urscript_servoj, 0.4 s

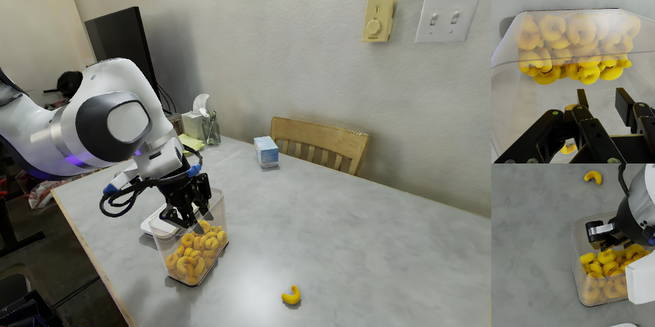R joints -18 12 8 -143 -42 165 100, 510 -75 107, 21 -18 -96, 94 31 15, 35. Camera 295 -442 464, 62 63 -47, 68 -73 -7
servoj([-0.3128, 0.2018, 0.1345, -2.4923, -0.7283, 2.8808, 1.7416])
rq_move(153)

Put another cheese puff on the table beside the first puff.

servoj([-0.2334, 0.3178, 0.0237, -2.4493, -0.9249, 2.9678, 1.9237])
rq_move(151)
